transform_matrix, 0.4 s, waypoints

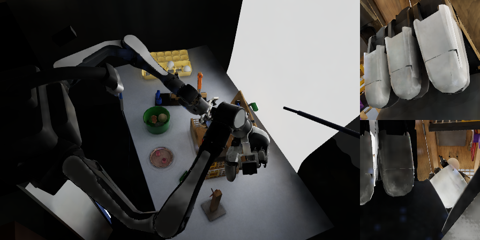R 427 -314 283, -49 -31 -81, -81 -17 56, 89, tips 28 131 69, 32 14 79, 22 72 5, 35 72 -11, 51 70 -24. L 499 -10 74, -26 6 -96, 58 -79 -20, 37, tips 36 -102 73, 37 -39 75, 19 -71 12, 34 -70 -2, 41 -78 -26. Camera 122 -570 1023, 22 56 -80, 93 -37 0
right matrix: 0.310 -0.813 -0.493 0.427 -0.935 -0.167 -0.313 -0.314 0.172 0.558 -0.812 0.283; gripper: 0.089; thumb: 0.028 0.131 0.069; index: 0.032 0.014 0.079; middle: 0.022 0.072 0.005; ring: 0.035 0.072 -0.011; little: 0.051 0.070 -0.024
left matrix: 0.772 0.580 -0.261 0.499 0.611 -0.789 0.056 -0.010 -0.174 -0.203 -0.964 0.074; gripper: 0.037; thumb: 0.036 -0.102 0.073; index: 0.037 -0.039 0.075; middle: 0.019 -0.071 0.012; ring: 0.034 -0.070 -0.002; little: 0.041 -0.078 -0.026

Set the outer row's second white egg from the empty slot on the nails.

right matrix: 0.309 -0.813 -0.493 0.427 -0.935 -0.165 -0.314 -0.314 0.174 0.558 -0.811 0.283; gripper: 0.094; index: 0.032 0.015 0.079
left matrix: 0.770 0.582 -0.262 0.499 0.612 -0.789 0.046 -0.010 -0.180 -0.196 -0.964 0.062; gripper: 0.020
